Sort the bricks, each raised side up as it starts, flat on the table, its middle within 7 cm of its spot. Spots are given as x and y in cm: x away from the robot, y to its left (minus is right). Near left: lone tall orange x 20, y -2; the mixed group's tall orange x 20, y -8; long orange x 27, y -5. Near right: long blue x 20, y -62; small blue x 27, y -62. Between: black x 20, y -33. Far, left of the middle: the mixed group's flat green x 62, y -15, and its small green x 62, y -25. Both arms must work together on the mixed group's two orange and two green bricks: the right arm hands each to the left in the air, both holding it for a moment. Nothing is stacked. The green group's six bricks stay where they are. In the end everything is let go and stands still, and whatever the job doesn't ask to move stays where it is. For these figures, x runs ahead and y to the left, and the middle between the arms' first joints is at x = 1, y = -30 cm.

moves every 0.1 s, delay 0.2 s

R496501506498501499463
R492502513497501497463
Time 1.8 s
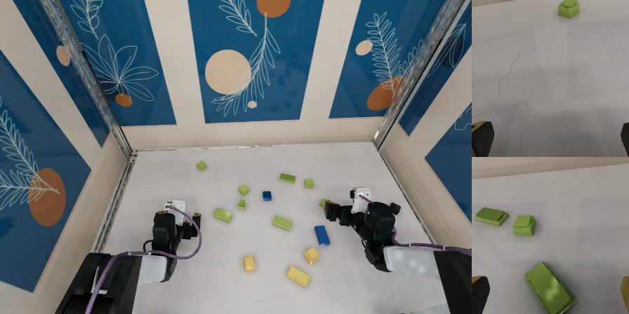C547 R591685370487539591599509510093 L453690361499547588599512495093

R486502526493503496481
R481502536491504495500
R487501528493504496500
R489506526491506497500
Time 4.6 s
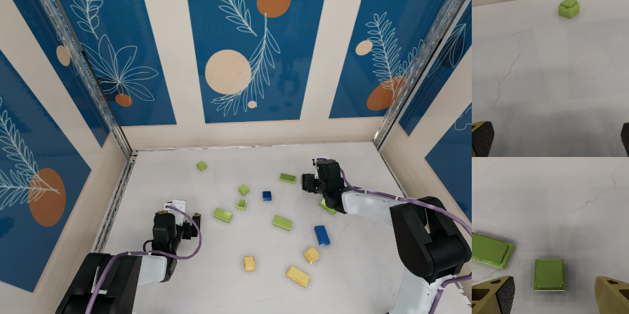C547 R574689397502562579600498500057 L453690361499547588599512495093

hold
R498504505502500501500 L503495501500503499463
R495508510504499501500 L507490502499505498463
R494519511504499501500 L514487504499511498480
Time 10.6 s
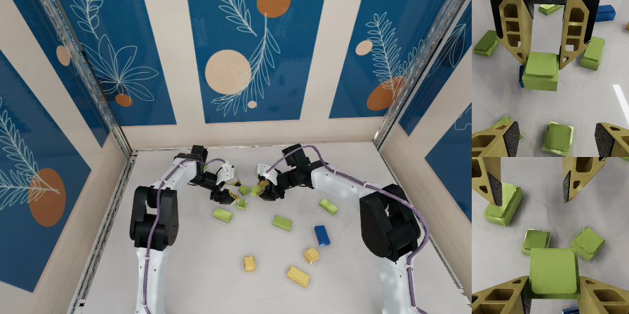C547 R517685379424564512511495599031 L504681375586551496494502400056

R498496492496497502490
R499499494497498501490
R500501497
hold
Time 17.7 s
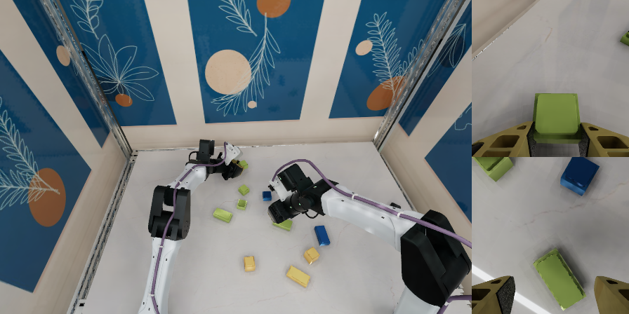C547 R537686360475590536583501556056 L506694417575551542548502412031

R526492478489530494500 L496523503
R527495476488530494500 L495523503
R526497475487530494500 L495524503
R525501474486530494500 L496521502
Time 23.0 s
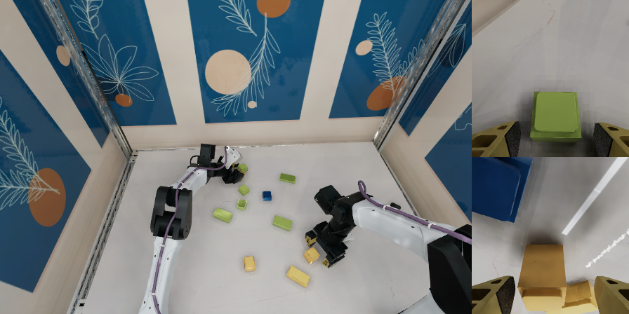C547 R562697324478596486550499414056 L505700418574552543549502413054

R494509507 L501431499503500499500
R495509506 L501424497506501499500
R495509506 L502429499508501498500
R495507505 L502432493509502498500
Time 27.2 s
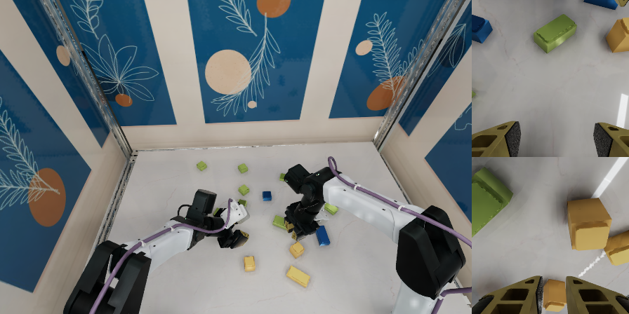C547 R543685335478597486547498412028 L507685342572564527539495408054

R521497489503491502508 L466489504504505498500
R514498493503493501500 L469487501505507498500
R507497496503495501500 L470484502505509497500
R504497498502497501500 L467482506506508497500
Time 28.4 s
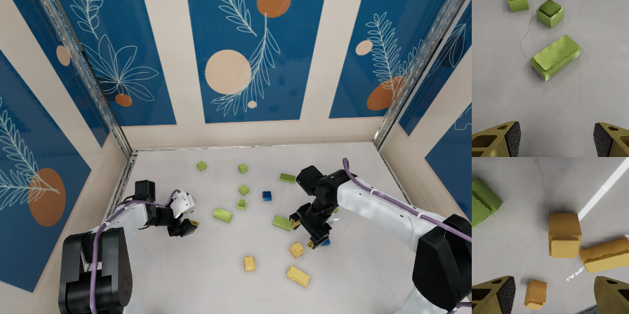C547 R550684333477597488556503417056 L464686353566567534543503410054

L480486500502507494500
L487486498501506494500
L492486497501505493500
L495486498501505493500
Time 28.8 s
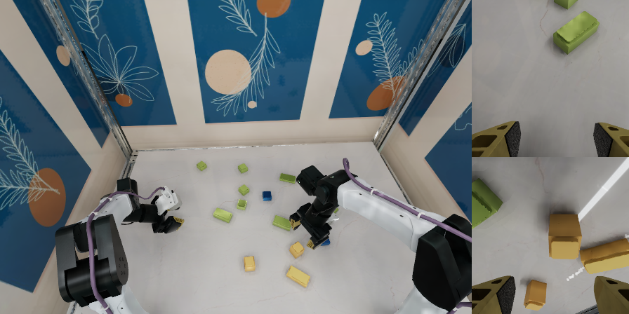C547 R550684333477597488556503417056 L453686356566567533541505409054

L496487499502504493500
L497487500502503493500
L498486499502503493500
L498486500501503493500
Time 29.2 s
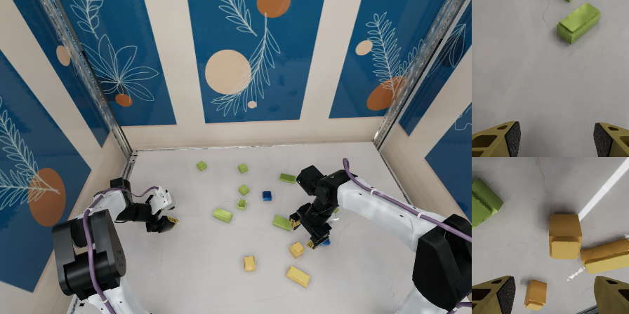C547 R550684333477597488556503417056 L448686356567567531539505408054

L498486501501503493500
L499486500501502493500
L502486499501502493500
L504486498501502493500
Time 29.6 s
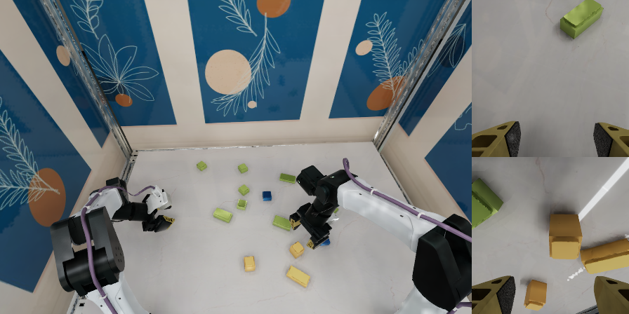C547 R550684333477597488556503417056 L445686356568567531538505407054

L505486499501502493500
L506487499501501493500
L506487499501501493500
L506487500502501494500
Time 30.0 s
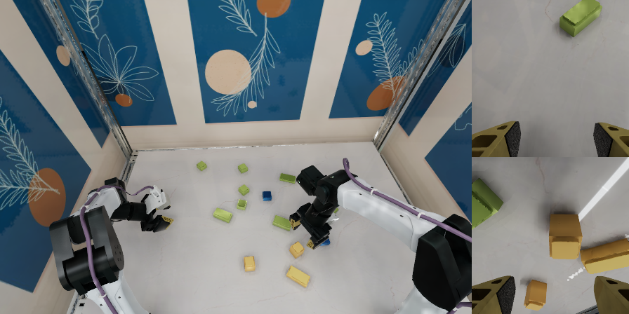C547 R550684333477597488556503417056 L445686356568567530537504407054

L505488500501501494500
L503491500501500496500
L502495499
L501498499
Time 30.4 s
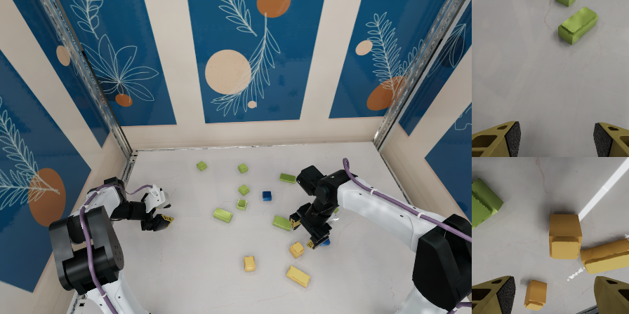C547 R550684333477597488556503417056 L446683356571564531537504407054

hold
hold
hold
hold
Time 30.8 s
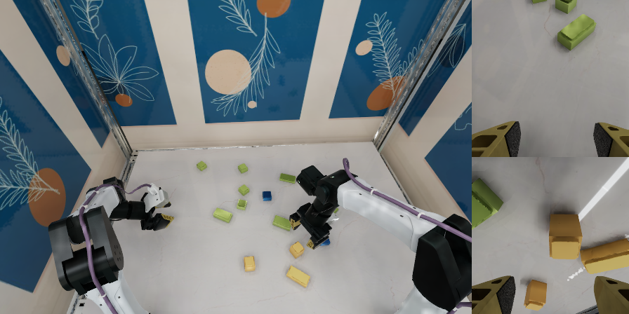C547 R550684333477597488556503417056 L446682356572562531537503407054

R498508502502500501500 L508500493
R495516505503500502500 L517499487500499500500
R496522502 L528497480501498499500
R495523501502500501500 L533491481504496500500
R496521500 L533488487506496501500
R496516501500500500500 L533488489507495500500
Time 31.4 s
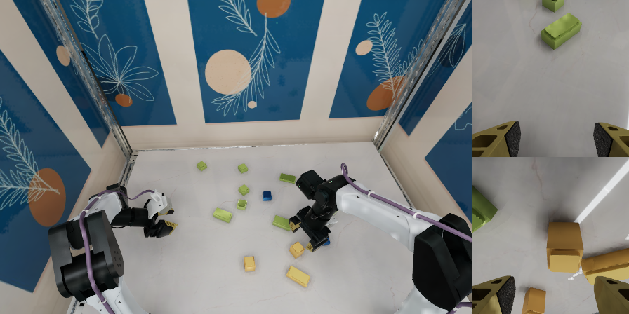C547 R550689332477597489556504417056 L451684349573562529538498408054

R497514501499500499500 L532490489507495500500
R497514499498500499500 L535492486506494499500
R498514498497500498500 L524492496506495500500
R499516497496500498500 L523491497506494500500
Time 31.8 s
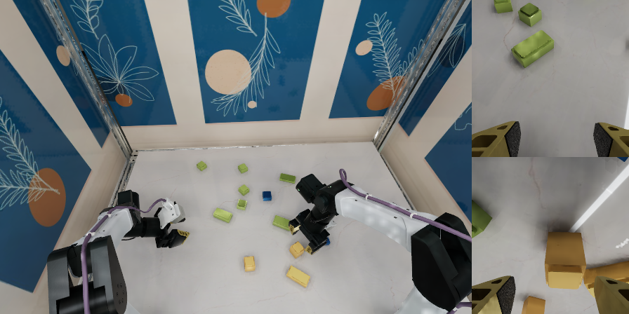C547 R550692333476596490556505417056 L463682341573561531540499408054

R499517498497500498500 L525493496507494500500
R499518497497500498500 L533494487506494500500
R498516497497500498500 L523493494506494501500
R499516497497500498500 L521492500507492502500
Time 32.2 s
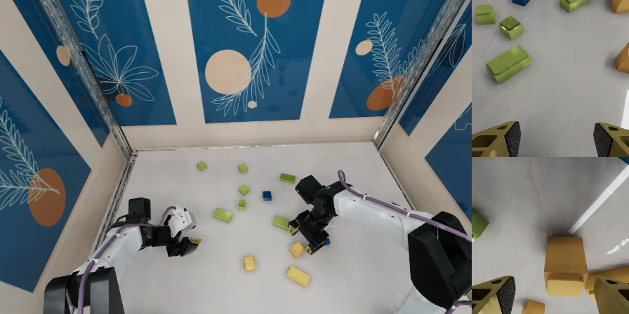C547 R550694332476597489556505417056 L473680334574559532542497409054

R500517496496500498500 L523494500507491502500
R501518494496500498500 L531495493507491502500
R500516494496500498500 L522493500507491502500
R499513495496500498500 L522491508508489501500
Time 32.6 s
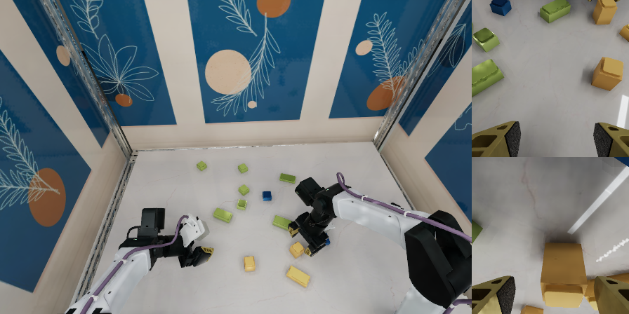C547 R550696332476597489556504417056 L483679327575558532542497409054

R498510497497500498500 L527491511508488501500
R499510498497500498500 L534492507508489500500
R498509498497500498500 L532489518509489499500
R499509498497500498500 L527486531510487499500
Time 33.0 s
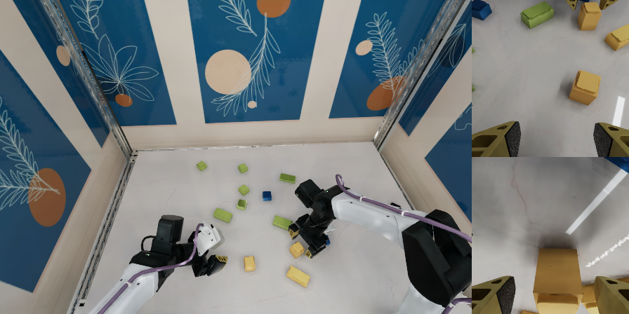C547 R550698331477597488556503417056 L491679322574559532543496410054

R498507498 L516486534511488498500
R498503499 L509483532512489498500
R498500500 L505477531514491497500
L505476527514492497500
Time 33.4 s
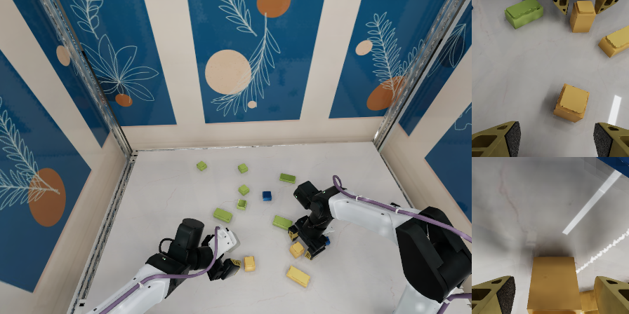C547 R551700330478596485556500417056 L501682321571563532545494411054

R499500501500501500460 L506477525513494497500
R500500501501500500460 L506477524513494496500
R500500501501500500465 L505479522512495496500
R500499501500500500472 L504483517510497497500
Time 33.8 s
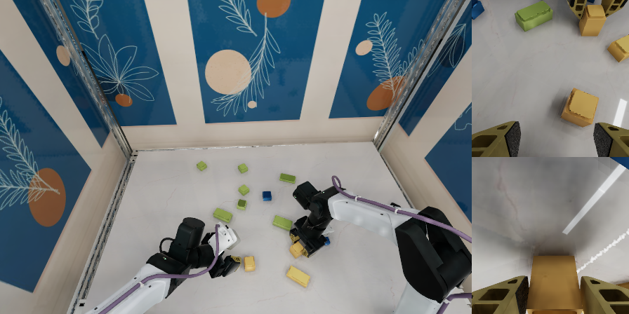C547 R550700330478596485555500417033 L501681323570562536548496413054

R500499501500500500472 L503486512508498497500
R500499501500500500472 L503489508506499498500
R500489501 L502493504504500498500
R500479501 L501496501
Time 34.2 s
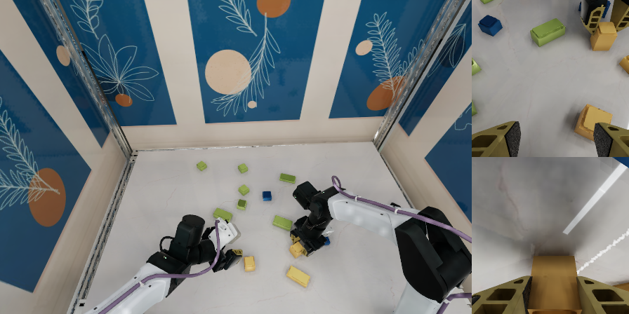C547 R550700330478597485555500417029 L501678327569558543552502414054

R496466501
R494456498
R495459494
R487464492
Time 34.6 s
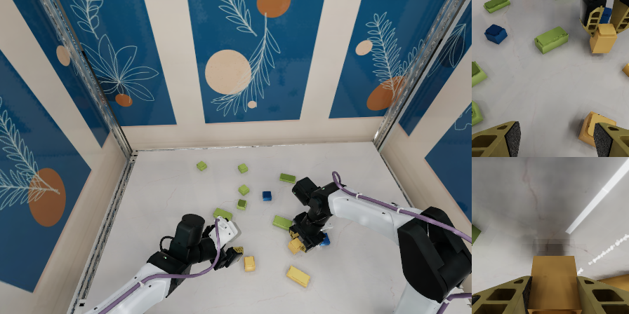C547 R549697332477597487555501417029 L502677328570556545552504415054

R479469492497501498490 L500501498
R476472493497502499490 L500502498
R471481496497502498490 L500502498
R471491496495504497490 L500502498
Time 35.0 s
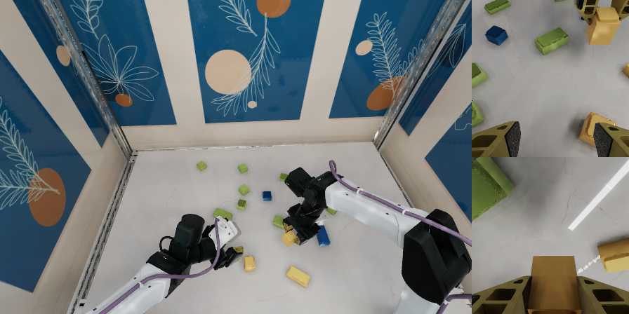C547 R541685334476596489557505418030 L502676328570556545552504415054

R466494497495504496490 L500502498
R478495497495503497490 L500502498
R480494497496503497490 L500502498
R483495498496503497490 L500502498
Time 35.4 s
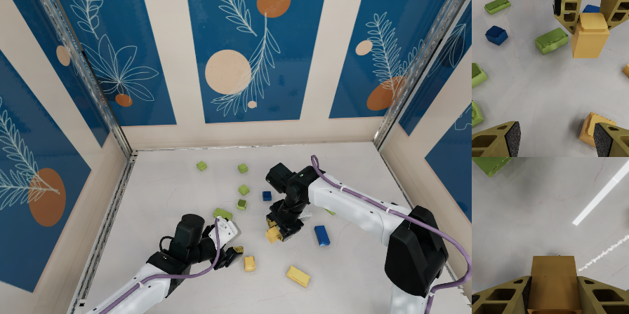C547 R528681335475596489556505418030 L502676328570556545552504415054

R480495499496503497490 L500502498
R481496497497502497490 L500502498
R488497495496502497490 L500502498
R493497496497502497490 L500502498
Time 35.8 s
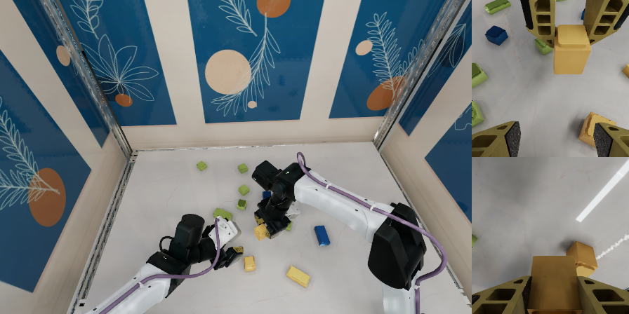C547 R519680336475596488555504417030 L502676328570556545552504415054

R496497497497502497490 L500502499
R496498497497502497490 L500502499
R496498497497501497490 L500502499
R496499496497501497490 L500502499
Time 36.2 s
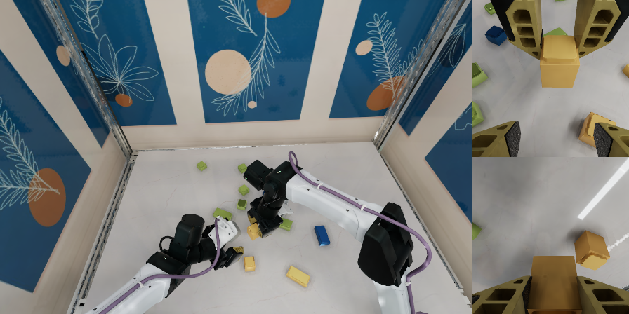C547 R515679336475596488554504416030 L502676328570556545552504415054

R497499496497501497490 L499502499
R498499496497501497490
R501499496498501497490
R503499496498501497490
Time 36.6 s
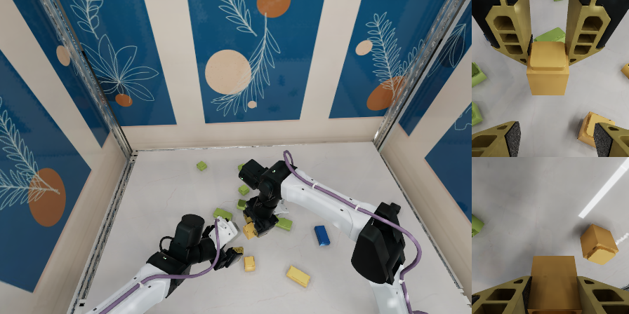C547 R512679337475596488554503416030 L502676328570556545552503414054

R505500496498500497490
R505500496498500497490
R505500497498500497490
R505500497498500497490
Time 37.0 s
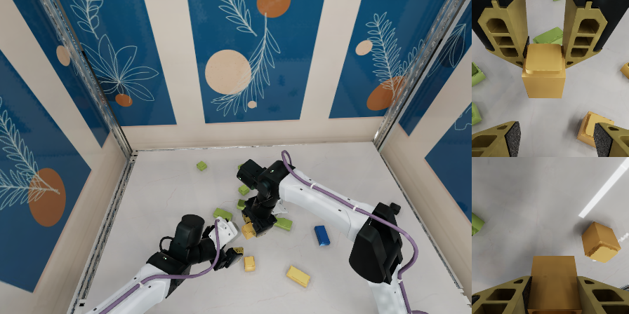C547 R511679337475596488553503415030 L502677328570556544551503414054

R504500497498500498490
R503500497
R502500498
hold
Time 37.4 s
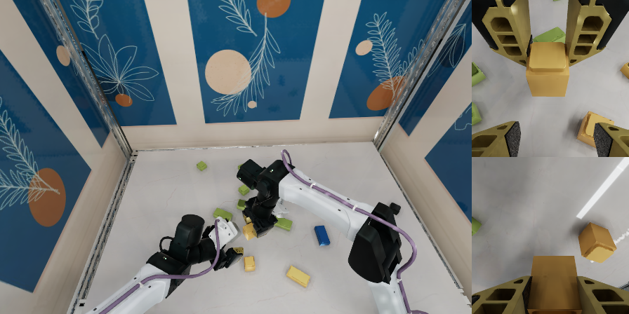C547 R512679336477596487553501415030 L502677328570556544551503414054

hold
hold
hold
L507500504
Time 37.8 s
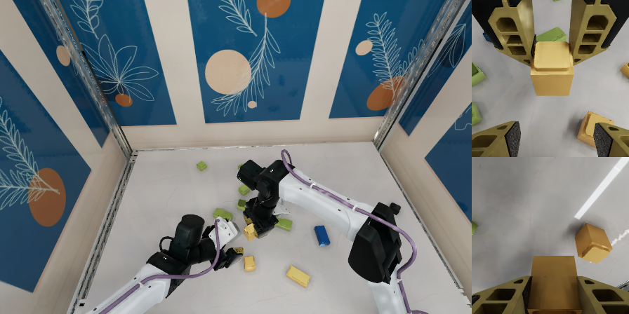C547 R512679335478596486553500415030 L502677328570556544551503414054

L512500508
L514500511
L515494515
L515486519504498499500
L514483521505497498500
L513486521505496499500
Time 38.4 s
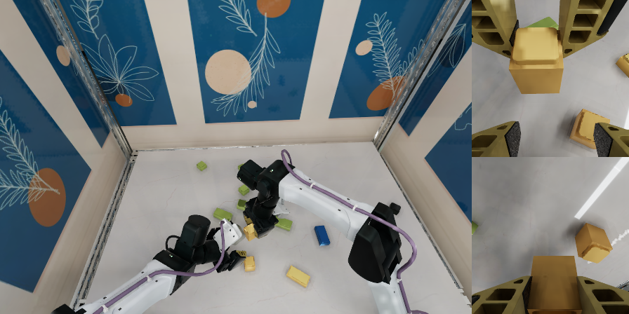C547 R512679335478596486553500415030 L505680327571559539548500413054

L510489519504496499500
L509489519504495499500
L510488519504495499500
L510488518504495499500
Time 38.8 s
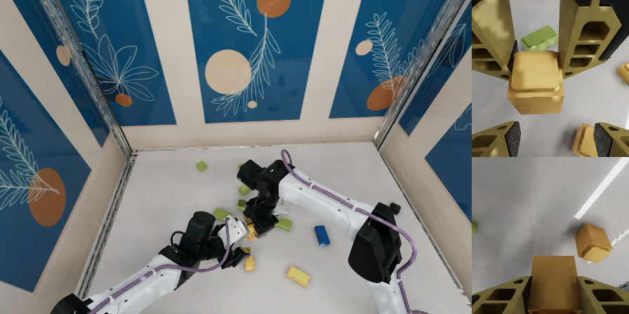C547 R512679335478596486553500415030 L508679329571558539547501412054

L508488517504496499500
L505489516504495499500
L504489515504496499500
L503489515504496499500
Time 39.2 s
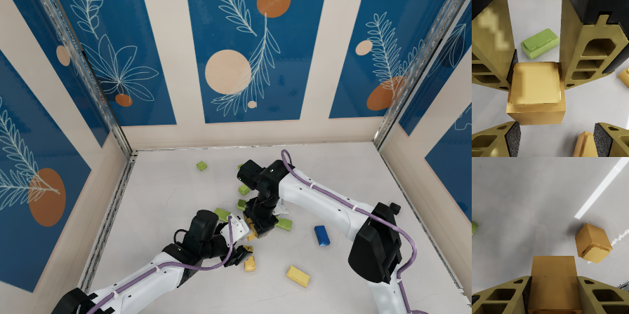C547 R512679335478596486553500415030 L509679330571558539548501412054

L504489515504496499500
L503490512503496499500
L502494508502497499500
L500498503
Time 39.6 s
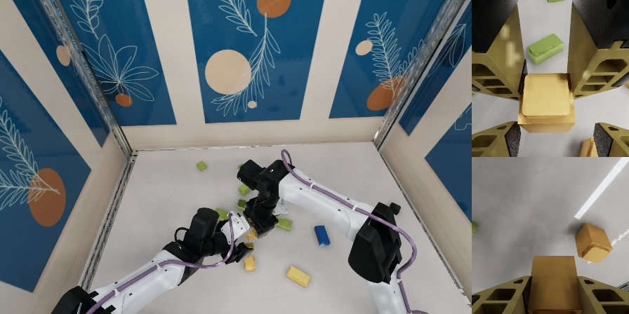C547 R512679336478596486553500415030 L510678332571557542549503413054

hold
hold
hold
hold
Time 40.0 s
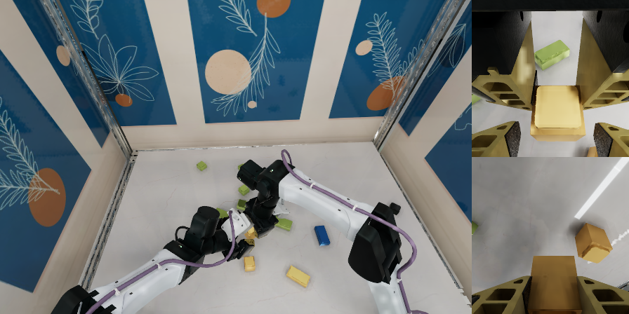C547 R512679336478596486553500415030 L510676334570556544551504414054

L500501499500501500460
L500501499500501500460
L500501499500501500465
L500501499500500500471
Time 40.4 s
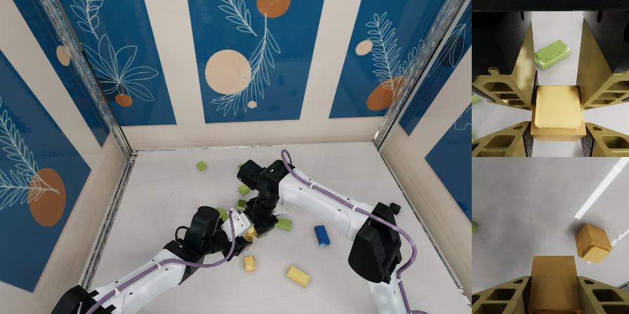C547 R512679336478596486553500415030 L510676334570556544551504414035

L500501499500500500471
L500501499500500500471
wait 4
R500500500500500500528
R500500500500500500528
R500500500500500500524
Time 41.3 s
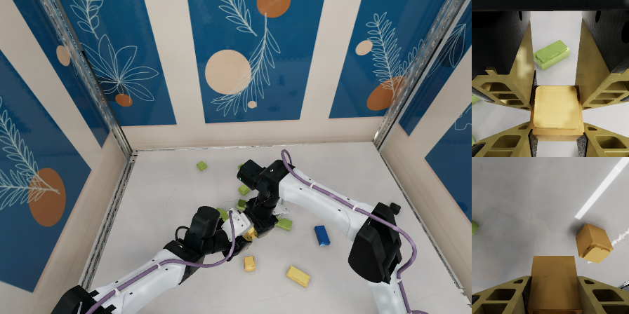C547 R512679336478596486553500415031 L510676334570556544552504414029

hold
L499502499
L499502498
R507496503500499500500 L491503494
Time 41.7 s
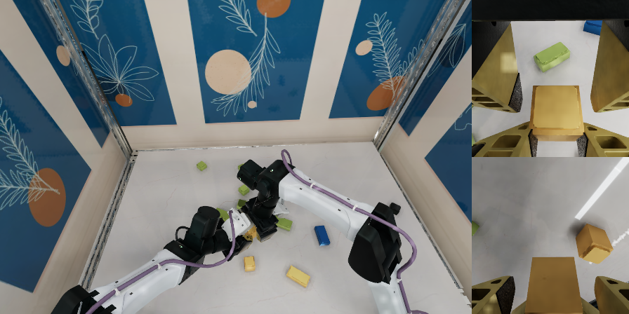C547 R512679336478597486553500415056 L510676334570555545551504414029

R515493507500497500500 L482503489
R518493504501492499500 L470502483499502500490
R521494501501487498500 L462498480500504500490
R519495495500484497500 L463500478499506500490
R517495491501482497500 L464506472497509501490
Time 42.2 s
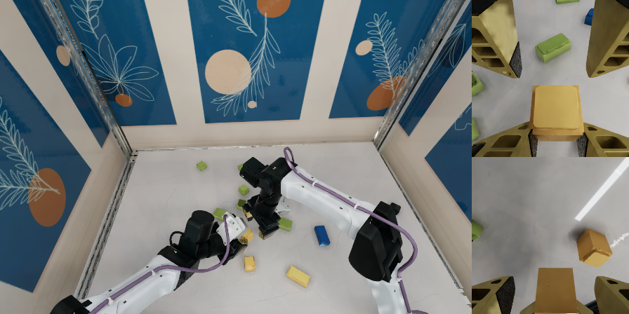C547 R514678338478597486556501417056 L505677332569555546553504415029

R516496491501481497500 L465511468496512502490
R517498491501481497500 L462513465495513501490
R515497492501485497500 L476510469495512500490
R516498491501485497500 L478510466495514500490
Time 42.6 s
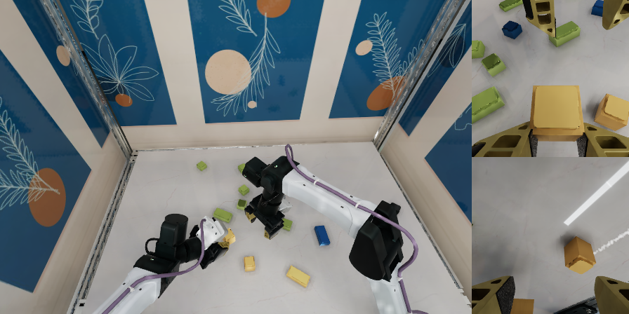C547 R517678337481597484568501427056 L491676329569554548553507415029

R517499490501484496500 L476510465495515499490
R519500488501482496500 L467509464495514498490
R518499488500486496500 L480504469496512497490
R518499486500485496500 L485503468497514496490
